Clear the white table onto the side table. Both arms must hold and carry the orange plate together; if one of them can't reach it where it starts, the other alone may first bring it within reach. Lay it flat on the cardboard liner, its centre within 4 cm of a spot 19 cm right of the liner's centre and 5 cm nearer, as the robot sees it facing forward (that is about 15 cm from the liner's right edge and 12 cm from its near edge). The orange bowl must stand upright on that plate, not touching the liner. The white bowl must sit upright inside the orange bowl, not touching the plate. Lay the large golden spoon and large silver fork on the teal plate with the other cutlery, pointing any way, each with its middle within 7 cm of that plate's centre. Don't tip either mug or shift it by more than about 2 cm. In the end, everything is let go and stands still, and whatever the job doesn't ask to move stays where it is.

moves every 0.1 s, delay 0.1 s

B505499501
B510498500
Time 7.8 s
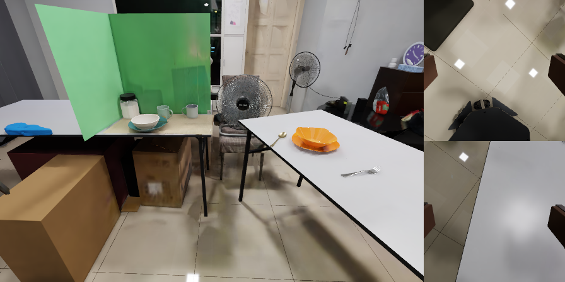C528 R630554307497584554583472548075e695526224 L375578333500595532577480561075e301531280 E500528

B515497500
B518496500
B519495500
B519495499
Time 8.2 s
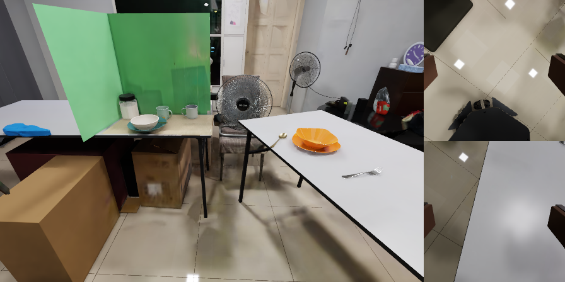C528 R630554307497584554583472548075e695526224 L375578333500595532577480561075e301531280 E500528

B519494499
B519494500
B519494500
B519495499
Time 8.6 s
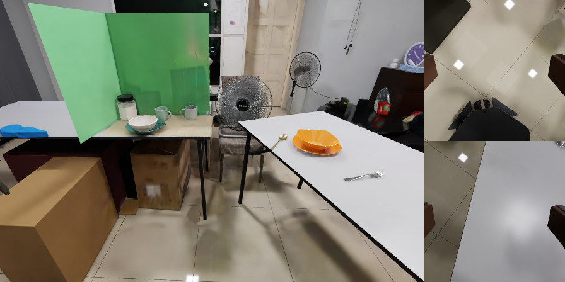C528 R630554307497584554583472548075e695525224 L375578333500595532577480561075e301531280 E500528

B519495499
B519495500
B520495500
B520495499
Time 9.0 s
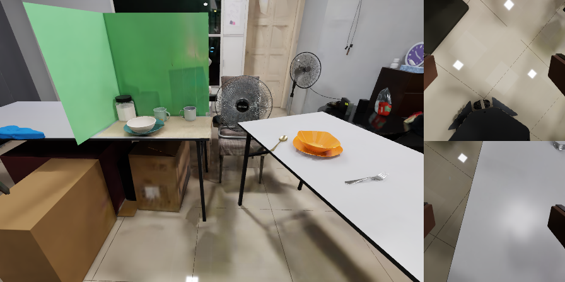C528 R630554307497584554583472548075e695525224 L375578333500595532577480561075e301531280 E500528

B520495499
B519494500
B519494499
B519494499
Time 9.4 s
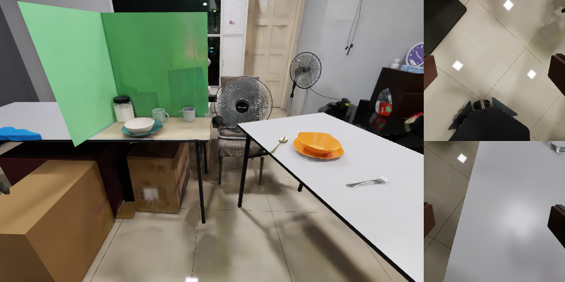C528 R630554307497584554583472548075e695525224 L375578333500595532577480561075e301531280 E500528

B519495499
B519495499
B519495499
B519495499
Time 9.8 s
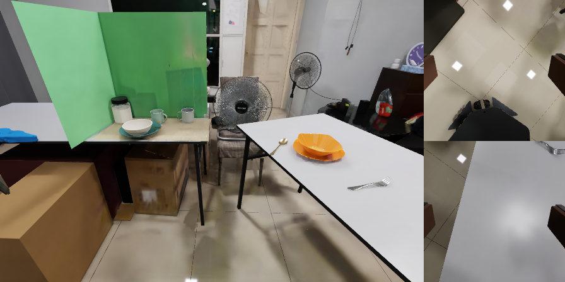C528 R630554307497584554583472548075e695525224 L375578333500595532577480561075e301531280 E500528

B519495500
B520495500
B520494499
B520494499
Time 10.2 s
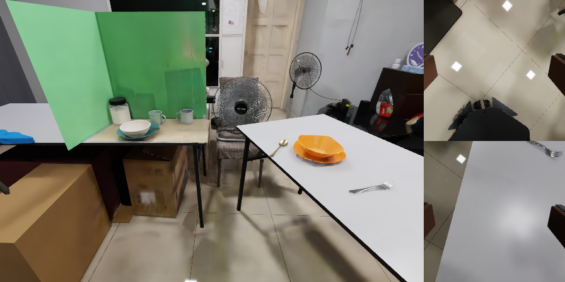C528 R630554307497584554583472548075e695525224 L375578333500595532577480561075e301531280 E500528

B519494499
B519495499
B519495500
B519495499
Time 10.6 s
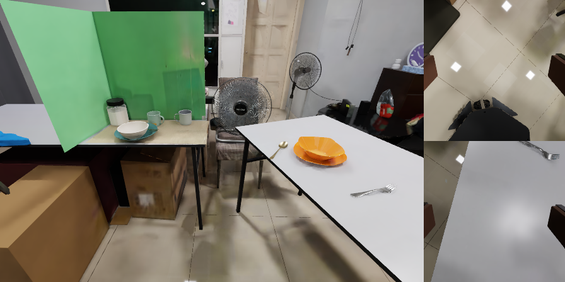C528 R630554307497584554583472548075e695525224 L375578333500595532577480561075e301531280 E500528

B519495499
B519495499
B519494500
B519494499
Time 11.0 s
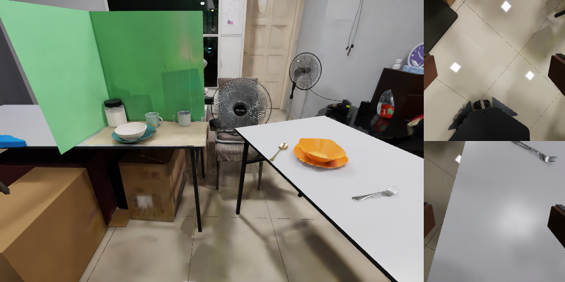C528 R630554307497584554583472548075e695525224 L375578333500595532577480561075e301531280 E500528

B519494499
B520495500
B520495500
B520495499
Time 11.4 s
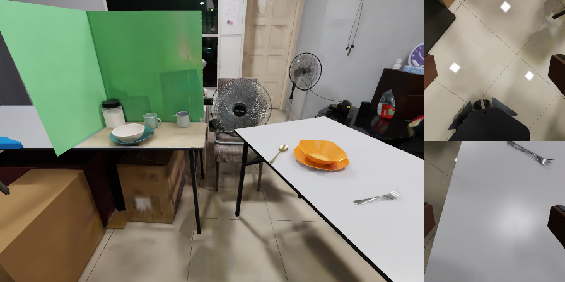C528 R630554307497584554583472548075e695525224 L375578333500595532577480561075e301531280 E500528

B519495499
B519495499
B519495499
B519494499
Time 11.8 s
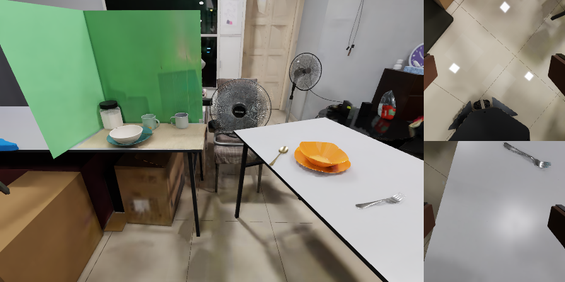C528 R630554307497584554583472548075e695525224 L375578333500595532577480561075e301531280 E500528

B519494500
B519494499
B519495499
B520495499
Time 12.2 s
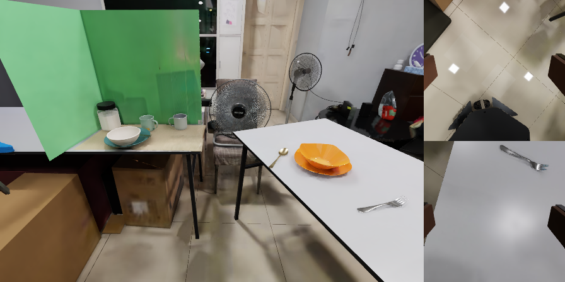C528 R630554307497584554583472548075e695525224 L375578333500595532577480561075e301531280 E500528

B520495499
B520495500
B519494500
B519494499
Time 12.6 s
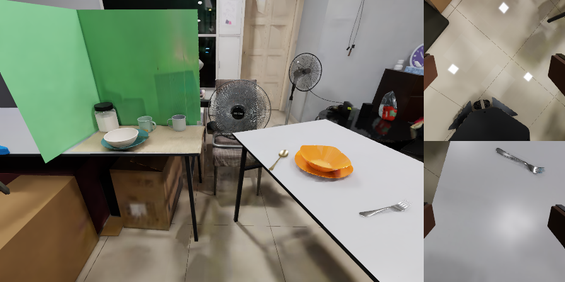C528 R630554307497584554583472548075e695525224 L375578333500595532577480561075e301531280 E500528

B519494499
B519495499
B519495499
B519495499
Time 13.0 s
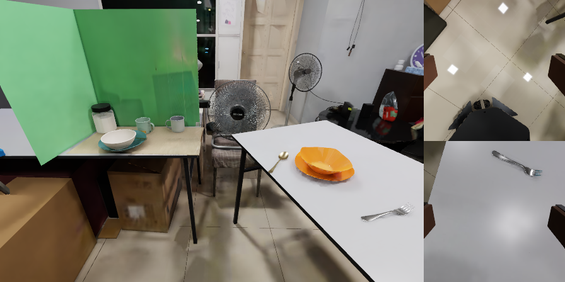C528 R630554307497584554583472548075e695525224 L375578333500595532577480561075e301531280 E500528

B519495500
B520495500
B520495499
B520494499
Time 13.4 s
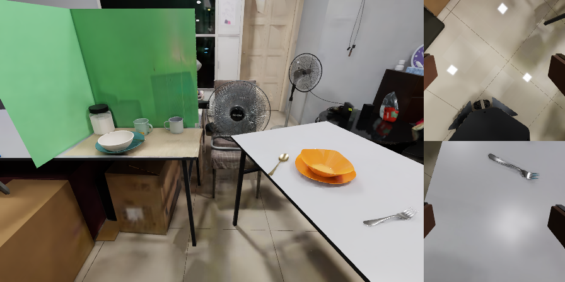C528 R630554307497584554583472548075e695525224 L375578333500595532577480561075e301531280 E500528

B519494499
B519494499
B519495499
B519495499
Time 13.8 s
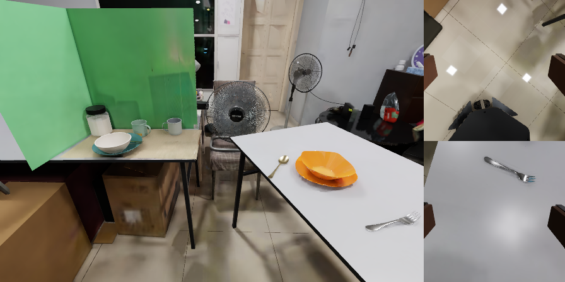C528 R630554307497584554583472548075e695525224 L375578333500595532577480561075e301531280 E500528

B519495500
B519495500
B519495499
B519495499
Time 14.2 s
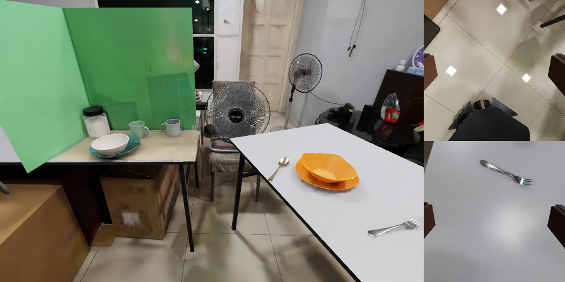C528 R630554307497584554583472548075e695525224 L375578333500595532577480561075e301531280 E500528

B519494499
B520494499
B520494500
B520495499
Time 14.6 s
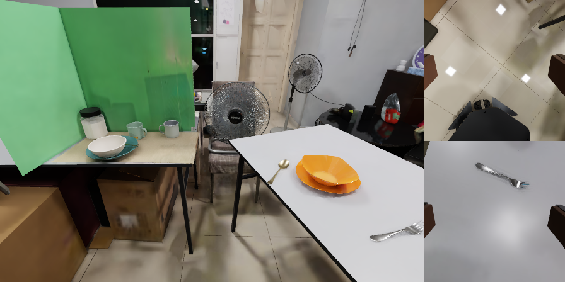C528 R630554307497584554583472548075e695525224 L375578333500595532577480561075e301531280 E500528

B520495499
B519495500
B519495500
B519495499
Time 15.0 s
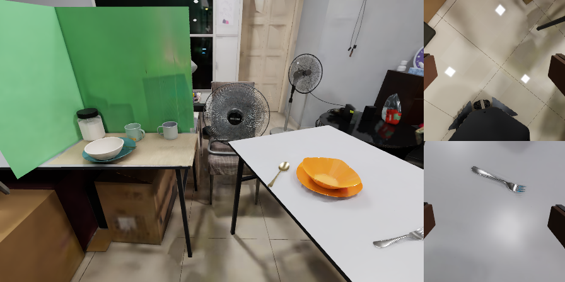C528 R630554307497584554583472548075e695525224 L375578333500595532577480561075e301531280 E500528

B519495499
B519494499
B519494499
B519494499
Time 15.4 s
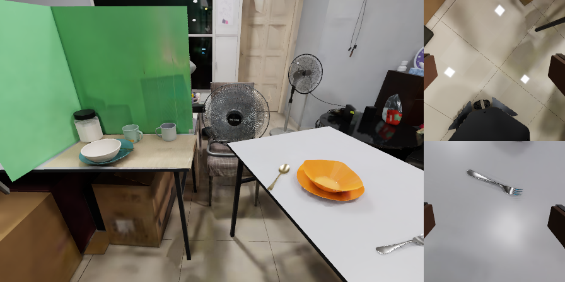C528 R630554307497584554583472548075e695525224 L375578333500595532577480561075e301531280 E500528

B519495499
B519495500
B520495500
B520495499
